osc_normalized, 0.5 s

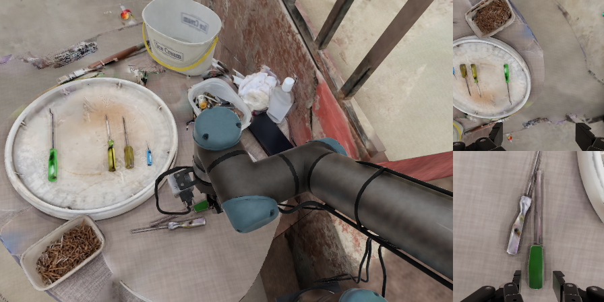R 330 -114 57, 1 -3 -100, 98 20 0, 42. L 375 357 411, 47 0 -88, 0 100 0, 87. Camera 78 -2 759, 45 -23 -86, -25 -96 13

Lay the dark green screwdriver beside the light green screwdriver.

[-0.001, -0.006, -0.149, 0.000, 0.000, 0.000, 0.05, 0.000, 0.000, 0.000, 0.000, 0.000, 0.000, -1.00]
